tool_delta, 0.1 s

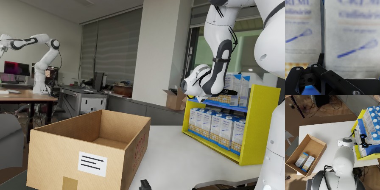R 543 -15 929, 94 0 35, 35 -2 -94, 87. Camera 359, 1 7 100, 99 -12 0

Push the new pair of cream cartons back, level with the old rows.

R501500501500498500501
